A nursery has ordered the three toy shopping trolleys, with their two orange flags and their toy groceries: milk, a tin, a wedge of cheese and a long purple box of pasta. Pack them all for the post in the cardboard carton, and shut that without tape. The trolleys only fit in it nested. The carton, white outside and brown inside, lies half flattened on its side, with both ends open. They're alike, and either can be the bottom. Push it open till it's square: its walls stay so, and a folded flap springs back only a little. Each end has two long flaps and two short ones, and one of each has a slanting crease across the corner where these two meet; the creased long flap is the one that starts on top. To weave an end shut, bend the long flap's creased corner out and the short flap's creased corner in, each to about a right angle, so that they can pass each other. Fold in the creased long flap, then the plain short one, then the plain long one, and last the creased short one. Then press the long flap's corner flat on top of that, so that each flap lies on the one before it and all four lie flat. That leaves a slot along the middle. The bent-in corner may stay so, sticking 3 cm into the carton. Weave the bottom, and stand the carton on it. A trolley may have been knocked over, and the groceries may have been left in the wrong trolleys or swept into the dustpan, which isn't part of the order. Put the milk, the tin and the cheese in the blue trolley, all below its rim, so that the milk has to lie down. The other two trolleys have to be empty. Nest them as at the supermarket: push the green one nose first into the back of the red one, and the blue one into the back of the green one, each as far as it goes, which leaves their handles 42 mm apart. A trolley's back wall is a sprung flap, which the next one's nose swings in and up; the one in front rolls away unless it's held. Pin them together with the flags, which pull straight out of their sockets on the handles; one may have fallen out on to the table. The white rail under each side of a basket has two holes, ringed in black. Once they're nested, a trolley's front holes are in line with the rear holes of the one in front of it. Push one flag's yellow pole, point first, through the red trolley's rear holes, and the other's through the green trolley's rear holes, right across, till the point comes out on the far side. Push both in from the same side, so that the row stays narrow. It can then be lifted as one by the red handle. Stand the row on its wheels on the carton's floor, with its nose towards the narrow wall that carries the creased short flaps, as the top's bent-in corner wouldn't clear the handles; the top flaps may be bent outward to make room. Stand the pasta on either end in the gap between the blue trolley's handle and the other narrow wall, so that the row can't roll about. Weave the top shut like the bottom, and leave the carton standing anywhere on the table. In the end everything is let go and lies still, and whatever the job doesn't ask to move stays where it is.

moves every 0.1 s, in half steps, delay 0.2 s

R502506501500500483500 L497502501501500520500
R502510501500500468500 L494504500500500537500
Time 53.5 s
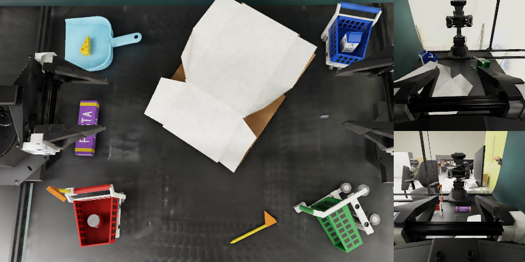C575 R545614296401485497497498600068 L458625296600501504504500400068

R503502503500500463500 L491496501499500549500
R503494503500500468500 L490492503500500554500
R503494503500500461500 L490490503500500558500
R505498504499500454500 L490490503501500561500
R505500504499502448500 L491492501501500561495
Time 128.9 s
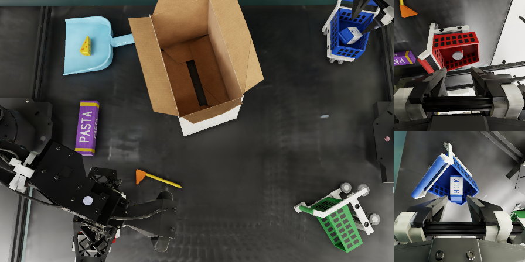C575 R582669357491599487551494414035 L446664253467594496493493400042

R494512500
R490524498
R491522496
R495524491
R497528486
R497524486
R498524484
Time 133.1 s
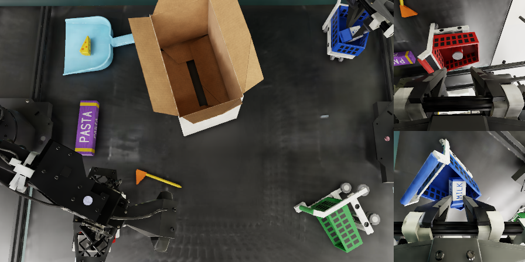C575 R580675356490599487550493414020 L446664253467594496493493400042

R496494499502498501511
R498496499
hold
hold
hold
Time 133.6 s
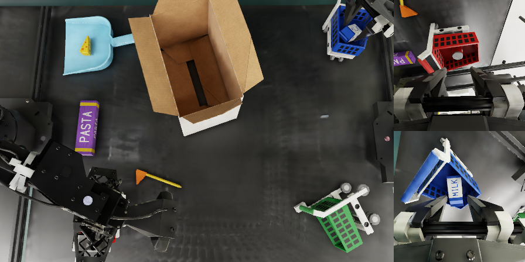C575 R580675356490599488550494414037 L446664253467594496493493400042

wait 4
R499504497
R499508497
R499510497
R500512496
R502516494
R503520493
R504522489
R505524487
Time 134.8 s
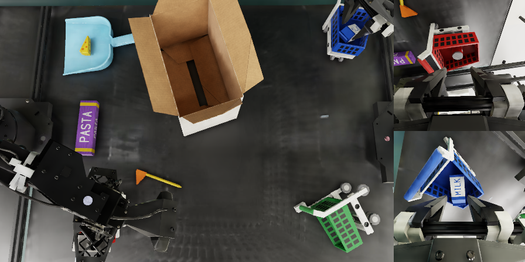C575 R579675357489599490550497414037 L446664253467594496493493400042

R505522487
R507518488
R506516490495500496491
R506516490495500496491
R506514490495500496494
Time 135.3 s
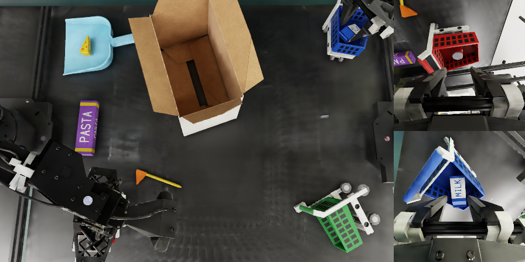C575 R579676357489599490550497414034 L446664253467594496493493400042

R506510491
R504506495
R503504497
R501502498500500500490
R500502500500500500490
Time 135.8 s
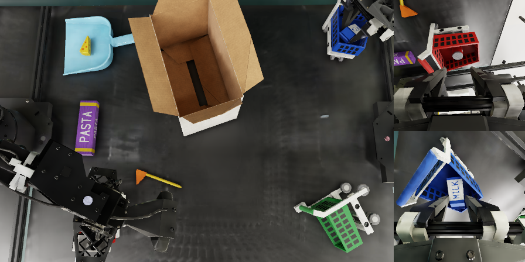C575 R579678355491599488551494414028 L446664253467594496493493400042

R500500500500500500492
R500500500500500500492
R500500500500500500492
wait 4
R503482503
R504464506
R504462510510486502490
R501464520520474504490
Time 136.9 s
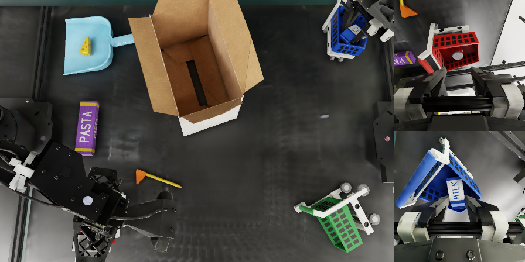C575 R580677354492599486551492415027 L446664253467594496493493400042

R498476521527462507490
R498486516532456506490
R497492512534452507490
R498496510533450505490
R498496510533450505490
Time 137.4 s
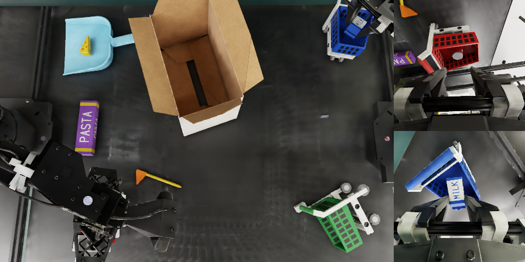C575 R580674357490599503575509435027 L446664253467594496493493400042

R498498510533450505490
R498498510535452505490
R497496512533452505490
R497496512533450505490
R498496510532452506490
